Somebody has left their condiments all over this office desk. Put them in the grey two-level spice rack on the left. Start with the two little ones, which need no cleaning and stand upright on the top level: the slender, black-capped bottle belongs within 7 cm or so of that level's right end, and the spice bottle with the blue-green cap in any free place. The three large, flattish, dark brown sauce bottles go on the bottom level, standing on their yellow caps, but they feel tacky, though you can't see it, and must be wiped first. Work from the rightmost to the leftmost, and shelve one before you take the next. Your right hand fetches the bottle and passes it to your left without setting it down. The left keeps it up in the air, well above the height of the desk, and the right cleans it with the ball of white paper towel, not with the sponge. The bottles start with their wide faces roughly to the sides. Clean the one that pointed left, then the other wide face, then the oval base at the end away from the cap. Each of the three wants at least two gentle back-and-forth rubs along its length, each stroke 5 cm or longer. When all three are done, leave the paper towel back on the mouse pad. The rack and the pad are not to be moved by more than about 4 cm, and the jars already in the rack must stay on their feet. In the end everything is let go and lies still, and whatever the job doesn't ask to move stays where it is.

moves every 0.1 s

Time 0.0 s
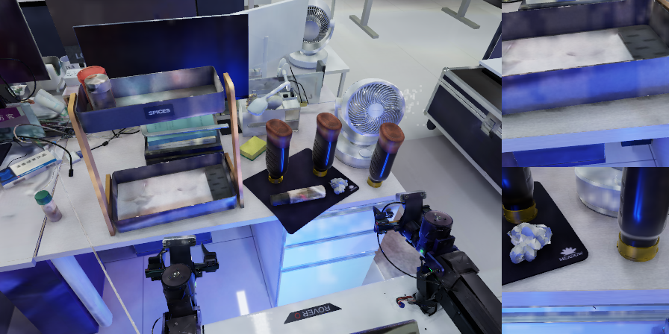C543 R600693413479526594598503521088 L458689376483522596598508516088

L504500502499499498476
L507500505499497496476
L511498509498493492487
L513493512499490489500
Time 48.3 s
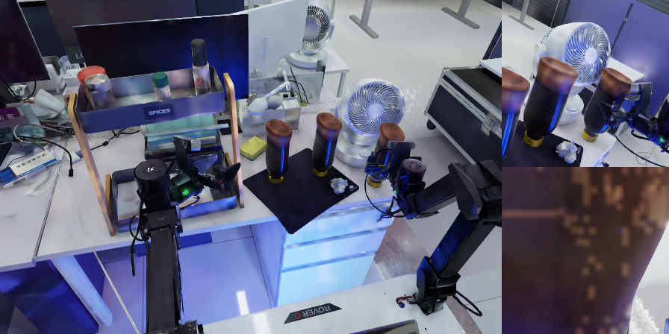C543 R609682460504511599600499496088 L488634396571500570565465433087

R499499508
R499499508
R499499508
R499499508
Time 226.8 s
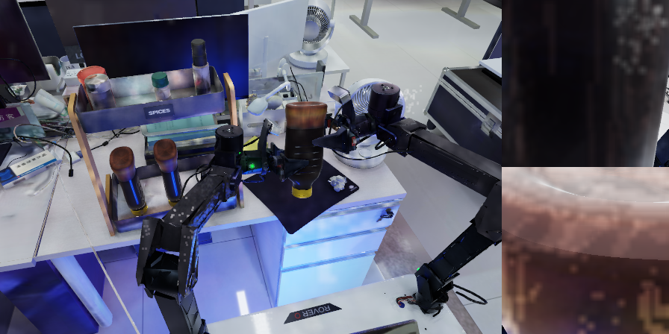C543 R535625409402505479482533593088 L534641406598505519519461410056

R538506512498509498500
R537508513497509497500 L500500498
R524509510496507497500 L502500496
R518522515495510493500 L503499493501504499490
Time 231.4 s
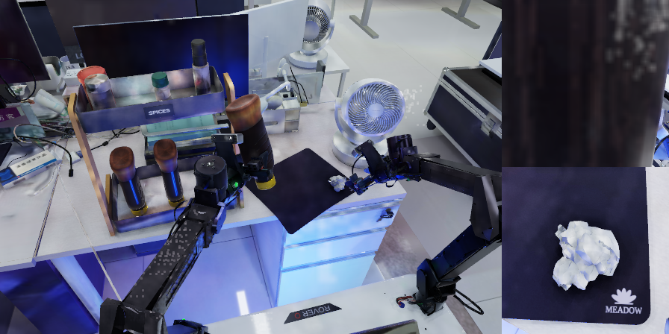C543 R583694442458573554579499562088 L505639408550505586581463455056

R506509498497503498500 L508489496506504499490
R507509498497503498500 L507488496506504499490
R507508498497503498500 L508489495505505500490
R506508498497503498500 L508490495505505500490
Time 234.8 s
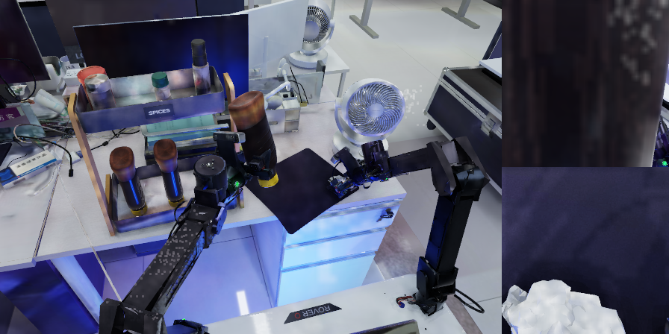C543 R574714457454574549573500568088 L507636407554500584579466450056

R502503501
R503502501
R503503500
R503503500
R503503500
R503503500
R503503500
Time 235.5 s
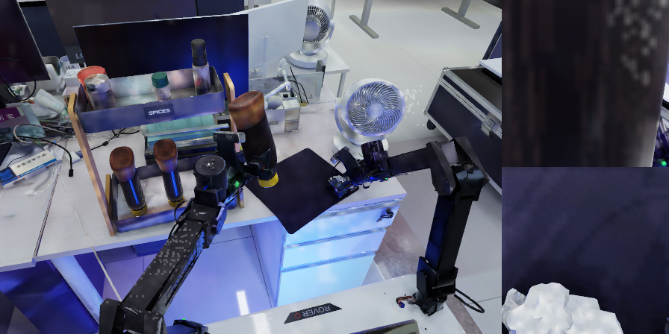C543 R574714458455575549573499568088 L507636407554500584579466450056

R503503500
R502502499
hold
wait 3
R501501500499500500460
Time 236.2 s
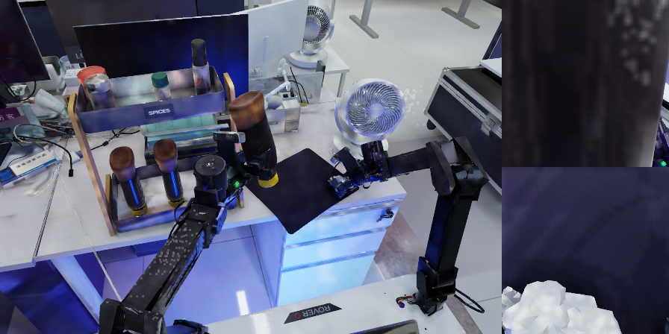C543 R575715458456575549574499568081 L507636407554500584579466450056

R501501499499500500460
R500501499500500500460
R499500500500500500460
R500500500500500500460
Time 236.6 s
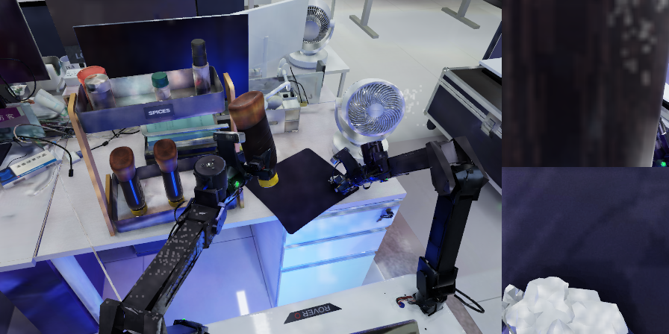C543 R575715457456575549574500568044 L507636407554500584579466450056

R501500501500500500460
R500499501500500500460
hold
hold
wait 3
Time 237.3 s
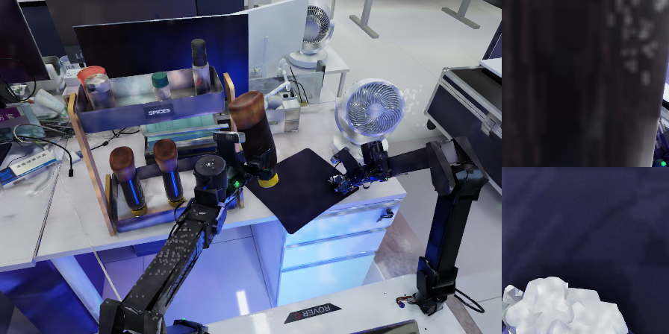C543 R575715457456575549574500568044 L507636407554500584579466450056

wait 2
R501487496
R501474492
R496458486502499501490
R492451482502499502490
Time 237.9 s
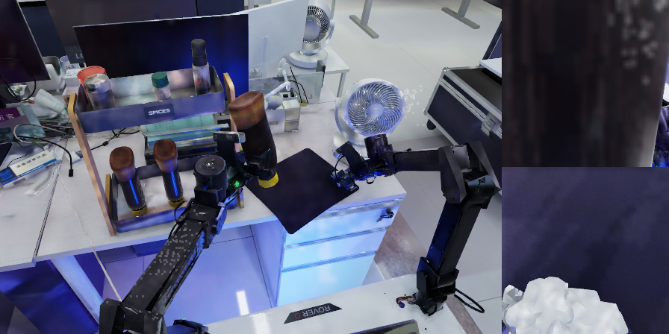C543 R574704454455574550573499568044 L507636407554500584579466450056

R482452475502498504490
R476455472503497505490
R471456470504496505490
R472458471503497505490
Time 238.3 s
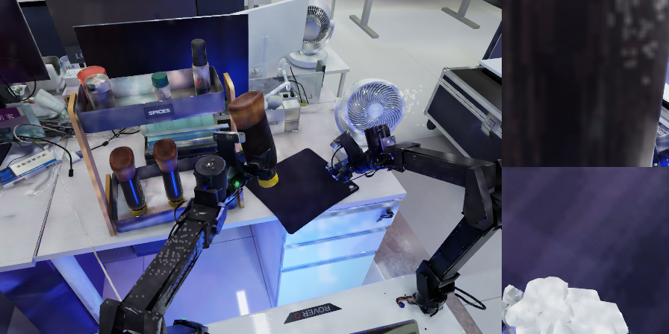C543 R565686444448569551570500571044 L507636407554500584579466450056

R473458472503497505490
R473456473504498506490
R473455473504498506490
R473455473504497505490
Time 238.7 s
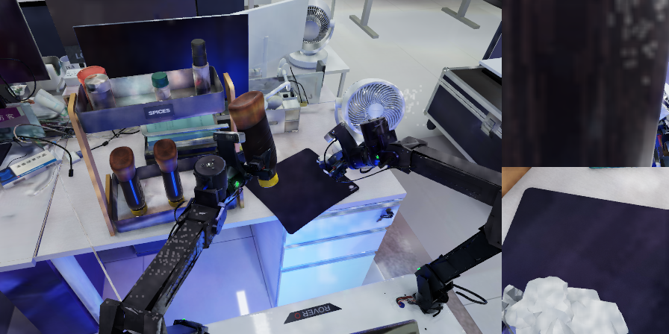C543 R553669433441562552566501575044 L507636407554500584579466450056

R473455473504497505490
R473456473504498505490
R474456474504498506490
R474455474504498506490
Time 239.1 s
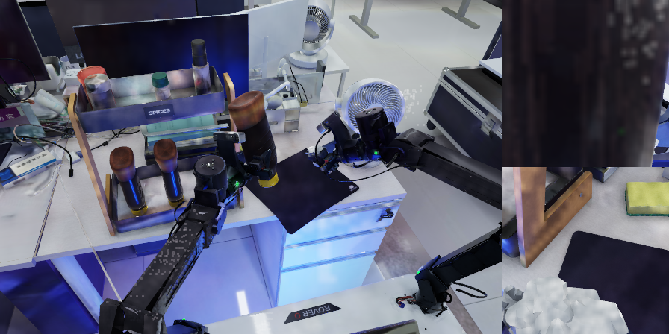C543 R542651423434554552562501578044 L507636407554500584579466450056

R474455474505498505490
R474455474505498505490
R474456475504498505490
R473458475504498505490
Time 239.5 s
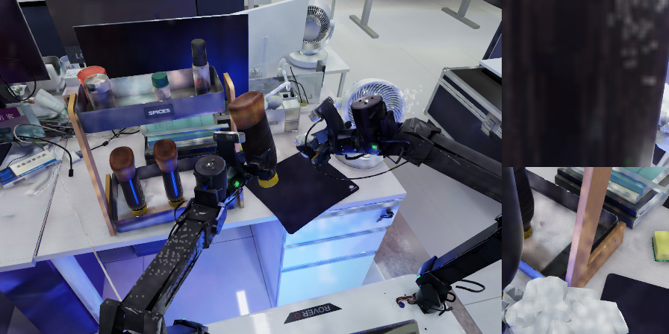C543 R531633412428546552558500581044 L507636407554500584579466450056

R473458475504498505490
R474457475504498505490
R475460477504499505490
R476464480504499504490
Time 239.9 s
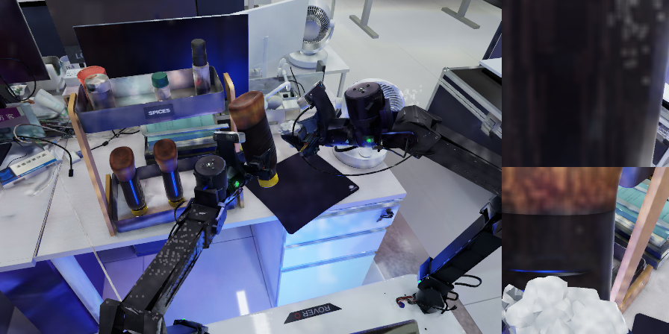C543 R520617402422538551554499584044 L507636407554500584579466450056

R477478490503500503490
R479489499
R487497503
R489500505
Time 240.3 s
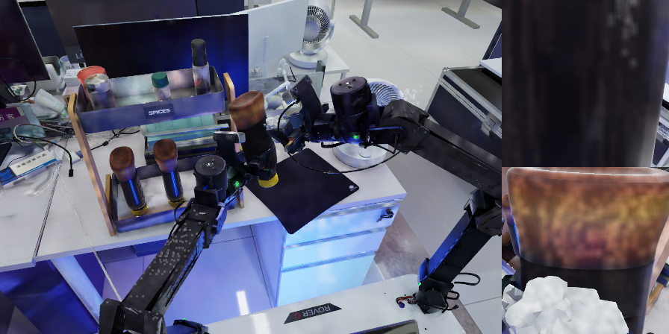C543 R513613401422536551554498584044 L507636407554500584579466450056

R490501507
R489502508
R492500506
R493497504
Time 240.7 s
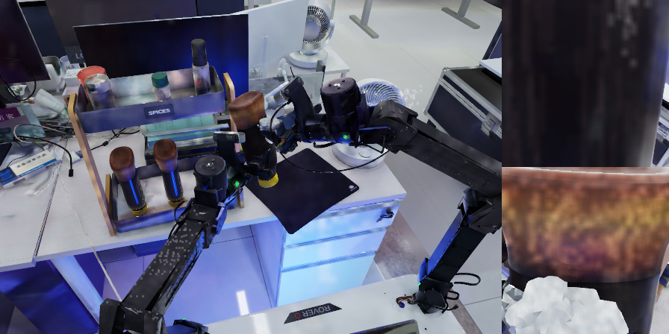C543 R510615403423537551555498584044 L507636407554500584579466450056

R493497504
R492498505
R492499505
R492499504
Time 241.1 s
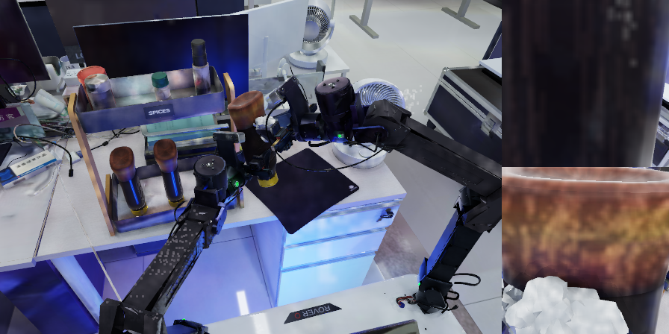C543 R507616405422537551555499584044 L507636408553500585580466451056

R494498503
R496498502 L502500499
R497498501 L503500498
R497498501 L503499498
R497498501 L503499498
R497498501 L504500498
R497498501 L503500498
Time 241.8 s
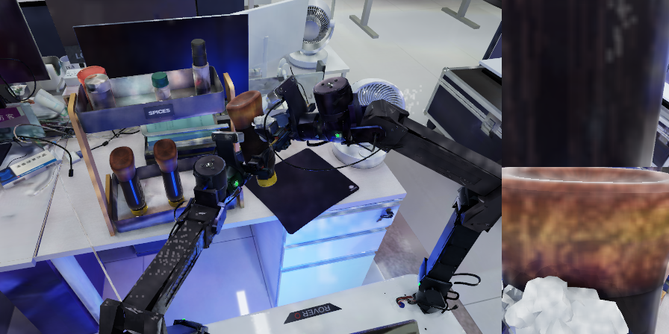C543 R507615405422536552555499584044 L506636408552501586580466452056

R497498501 L503499498
R498499501 L504499498
L505500498
L505500498
L505499498
R497487504 L505499498
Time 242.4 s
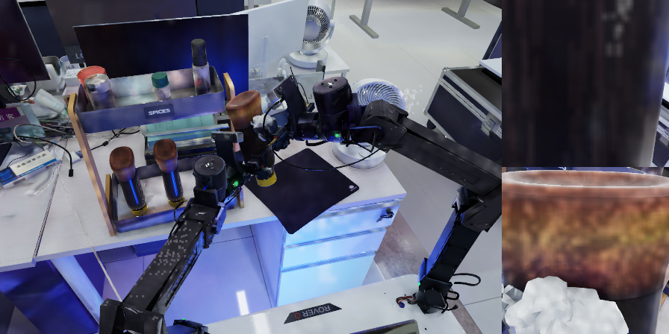C543 R506614405422535551555499584044 L506636408551501586581465452056

R495475508 L505500498
R496477507 L506499497500503500490
R498486504 L506499497500503500490
R501503500 L505500497500503500490
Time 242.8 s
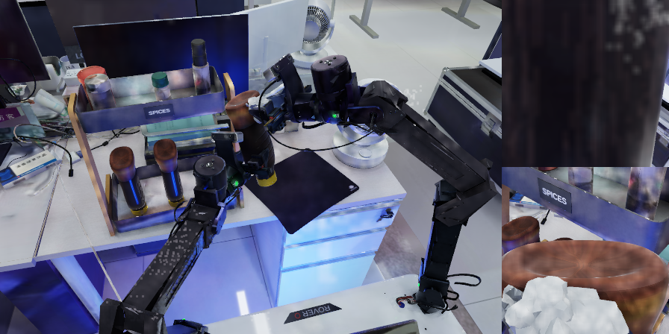C543 R504605408421533552554499584044 L506636408551501586581465453056

R504515498 L505500498500503501490
R508528496 L505499498501503501490
R510534494 L505497497502503501490
R507523495 L504496497502503500490
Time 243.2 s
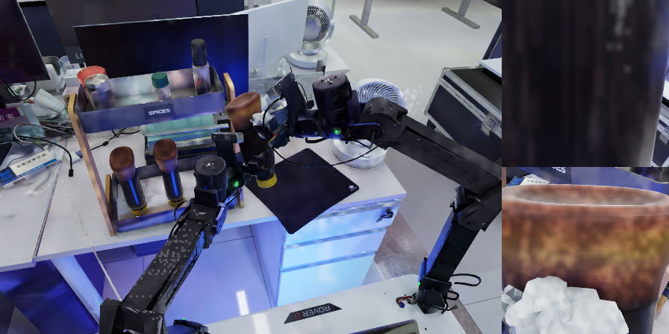C543 R506615406421535551554499584044 L506637408551502586581464453056

R506522496 L505496497502503500490
R509530495 L505495497502503500490
R507525496 L504495497502503500490
R505517498 L505495497502503500490
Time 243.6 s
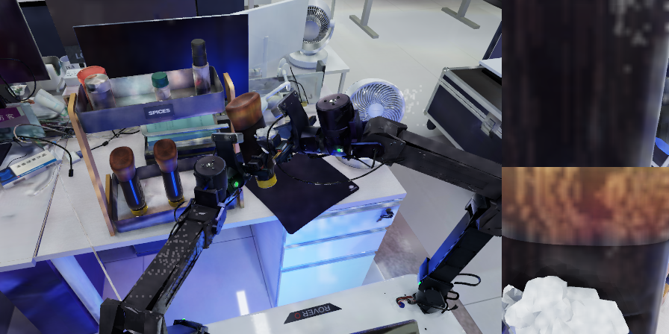C543 R508624404421534551554499584044 L506637408551502586581464453056

R505516499 L505495497502503500490
R503507500 L505495497502503500490
R500495502 L505495497502503500490
R496480505 L505495497502503500490
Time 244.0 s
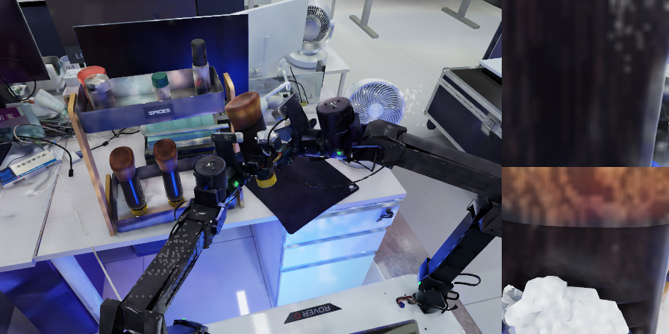C543 R508623404421535551554499584044 L506637408551501586581464453056

R492467507 L505497497502503501490
R491464508 L505498497501503501490
R492467508 L505498497501503501490
R495478506 L505498497501503501490
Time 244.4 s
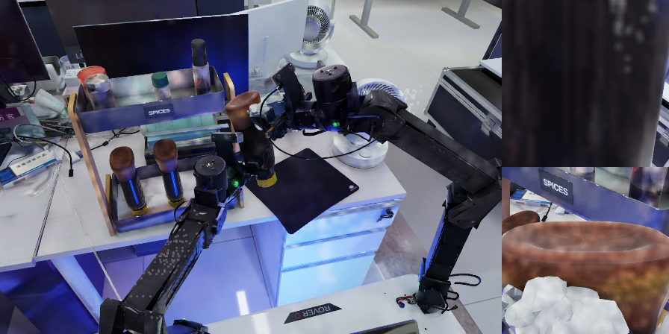C543 R504608407421532551554499584044 L506636408551501586581464453056

R497488503 L505498497501503501490
R501504501 L504498498501503501490
R504516499 L504498498
R507529496 L503498498
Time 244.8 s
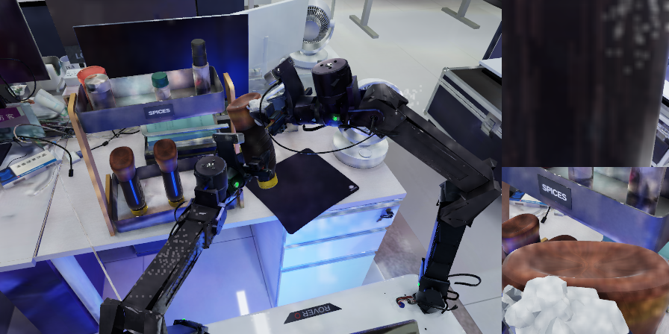C543 R504608407421533551554499584044 L507637408552502585580464452056

R509538494 L502496499
R507528496 L501495499
R507528496 L501494499
R509535495 L501494499
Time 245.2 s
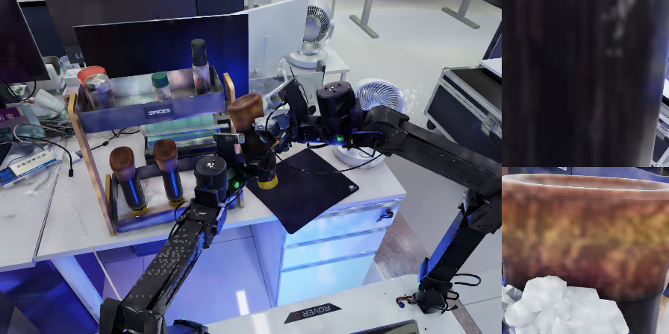C543 R508618405421533551554499584044 L507637408553503585580464452056

R507529496 L501495499
R505520498 L501494499
R505519498 L501494499
R503511499 L501495499
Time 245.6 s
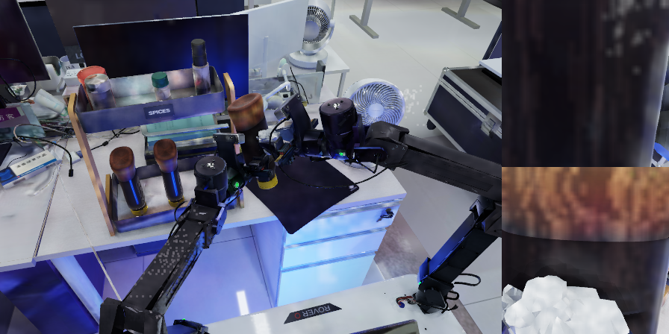C543 R509624404421533551554499584044 L507637408553503585580465452056

R499498502 L501494499
R495482505 L501494499
R493469507 L502496499
R492464507 L503497498
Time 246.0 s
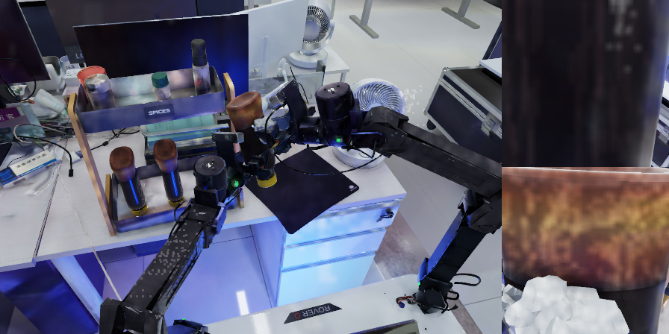C543 R506615405421533551554499584044 L506636408552501585580465452056

R492467507 L503498498
R494478505 L502498499
R497488504 L502498499
R501504501 L502498499
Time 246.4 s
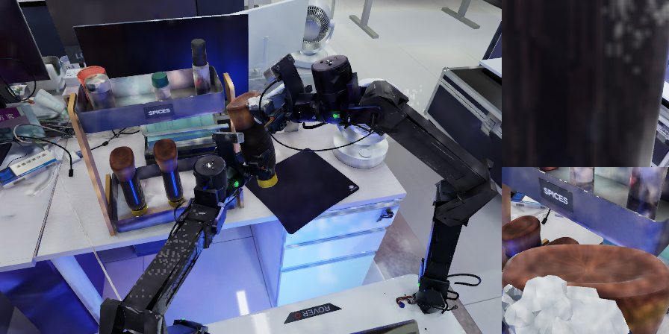C543 R504605407421533551554499584044 L506636408552501585580465451056

R504515498 L502498499
R508529495 L502498499
R510537495 L501497499
R507527496 L500497500
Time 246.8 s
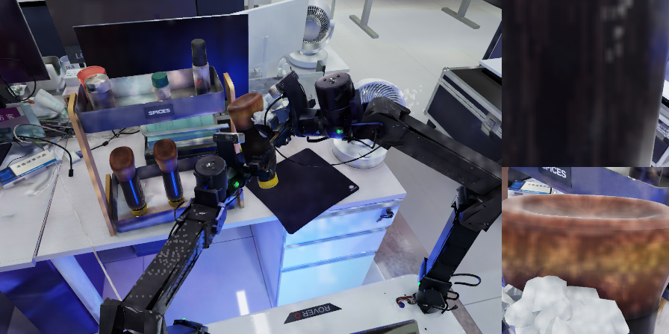C543 R507614406421534551554499584044 L507637408553502585580465451056

R506526496 L500497500
R509534494 L500497500
R507528496 L500497500
R505520498 L500497500
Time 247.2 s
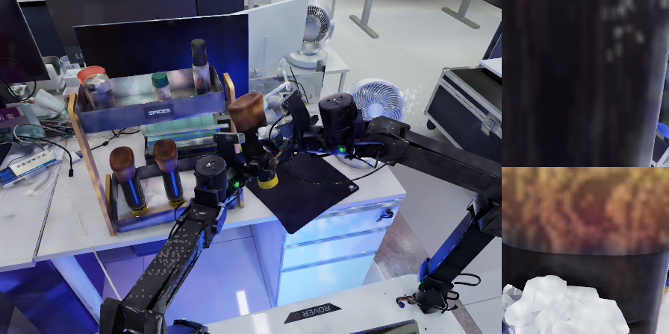C543 R509623404421533551554499584044 L507637408553502585580465451056

R505518498 L500496500
R502509499 L500496500
R499497501 L500497500
R495482504 L500497499
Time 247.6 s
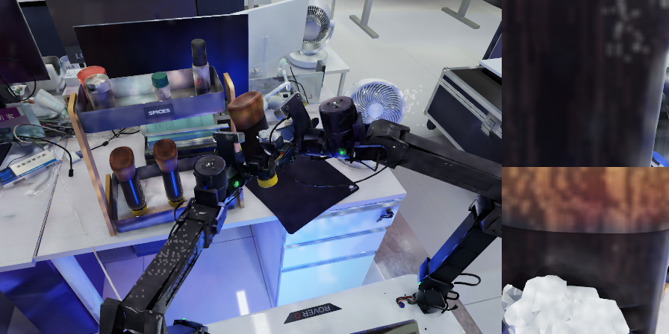C543 R509623404421534551554499584044 L506636408552501585580466451056

R492469507
R495479505 L502501498
R500497501 L502501498
R501505500 L502501499
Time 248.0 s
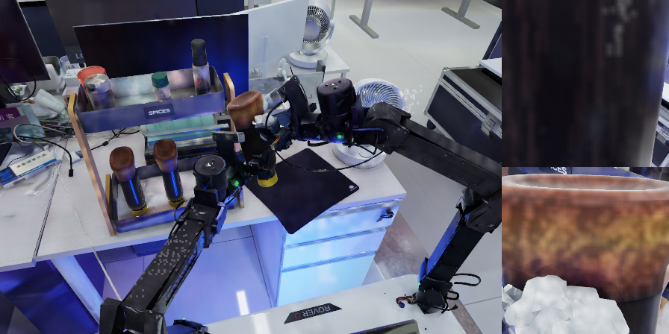C543 R507615405421533551554499584044 L507636408553500585580466451056

R501505500
R500500500500500500490
hold
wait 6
R510497493
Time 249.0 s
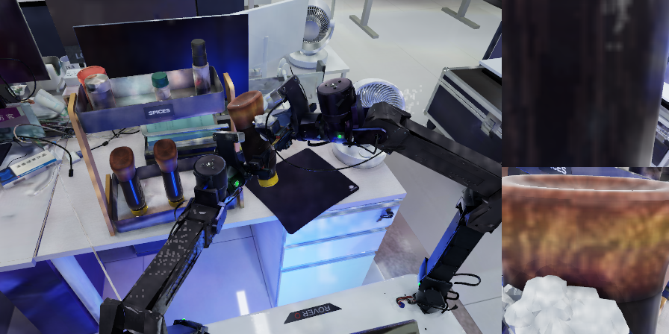C543 R507615405421533551554499584044 L507636408553501585579465450056

R520492487
R530493482
R535496479 L491501505499494500490
R532499481 L487502509499492499490
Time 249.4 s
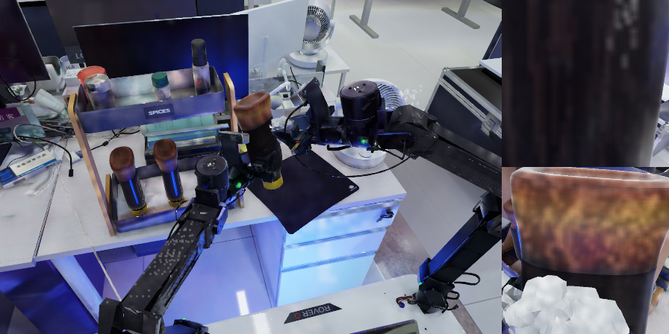C543 R517612398420532551553499585044 L510635406558500581577466445056

R531507483 L490502507508493512490
R531516483 L492502505516494525490
R530517484499501499490 L493502505521495532490
R530514484 L493502505522495534490
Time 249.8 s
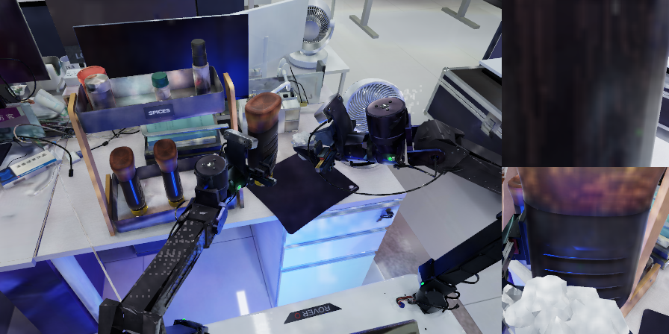C543 R528618391421534550553499585044 L509635407557500582582502443056

R530515484 L493502505522495534490
R530516484 L494503504522495533490
R530517484500502499490 L494503504524494537490
R530518484 L493503504526494541490
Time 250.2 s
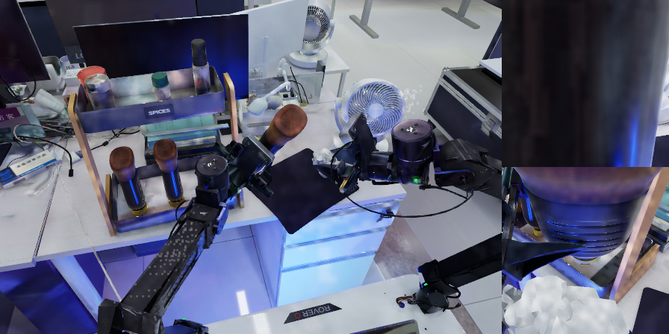C543 R539624384420534550553499585044 L509634406558499582569555452056

R524514489 L493504505520494532490
R520512492 L492505506522494535490
R518512492 L492505506527494542490
R513510496 L493505505531494549490
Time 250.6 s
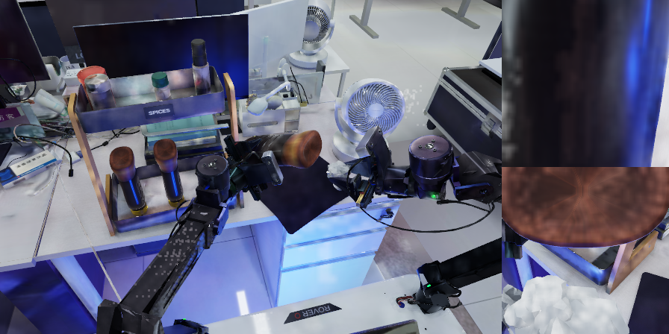C543 R545628380420533550553499585044 L509634406558499582531593479056

R507505500 L493505505532493550490
R503503502 L493506505532493550490
R503502501 L492506506532493550490
R494511508 L492507506532493551490
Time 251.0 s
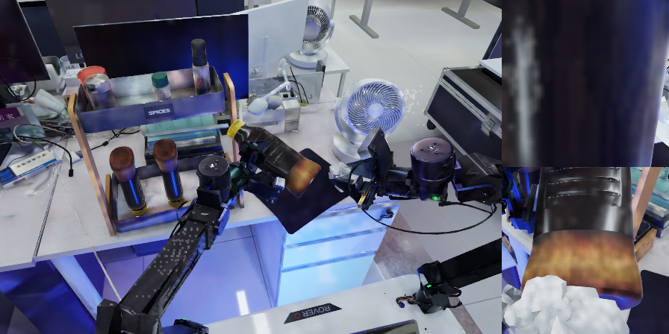C543 R546629380421534551554499584044 L510633406558499582469592523056

R484520515 L492508505532493551490
R477523517 L492508505528494544490
R475522516 L492508505524494538490
R475519516 L493506505522494534490
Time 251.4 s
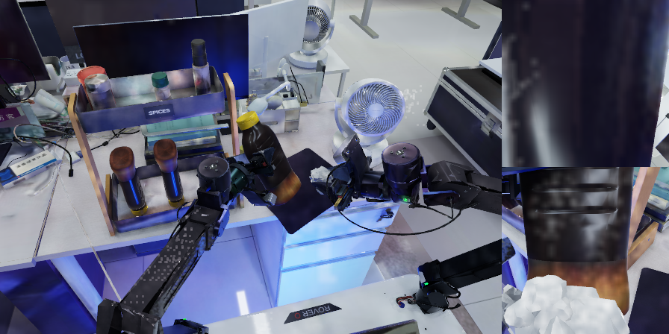C543 R537639387422536551555499584044 L510633406557500582428548550056

R484511510 L493506505513494522490
R485511510 L493506505504495509490
R481515513 L493506505499496502490
R479520514 L493507505498496500490
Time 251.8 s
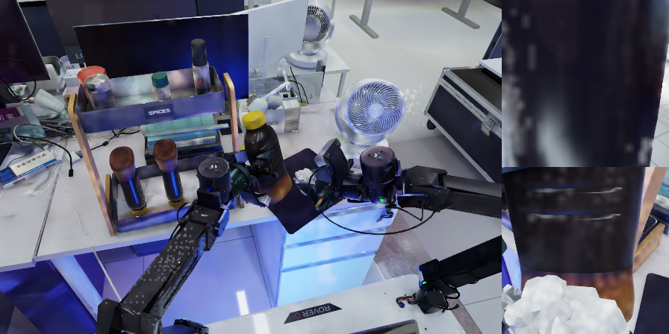C543 R530645392422536551555499584044 L510633406557500582422533554056

R487511509 L493507505498496499490
R489505507 L493506505497495499490
R488505508 L493507505497495499490
R488508508 L493507505497496499490
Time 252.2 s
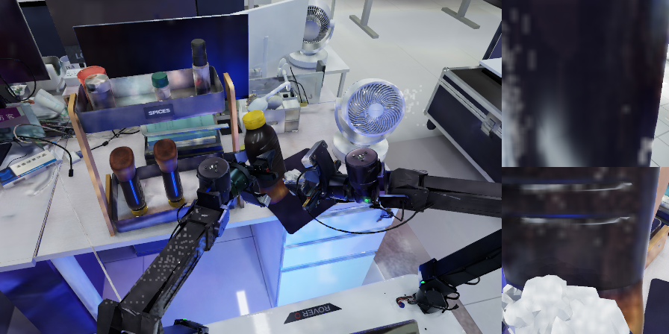C543 R524649396422535551555499584044 L510633406557500582422532554056

R492505505 L493507505497496499490
R493503504 L493507505497496499490
R494502504 L493507505497495499490
R495502504 L493507505497495499490
